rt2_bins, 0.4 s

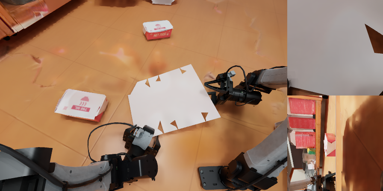R 326 -284 96, 32 94 -15, 5 -18 -98, 98. L 168 -18 14, 79 -37 -49, -45 -89 -3, 98. Camera 48 1 545, 50 -3 -87, -3 -100 1

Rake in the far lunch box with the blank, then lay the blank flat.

0 131 137 126 127 129 127 0 128 128 128 128 128 128 0
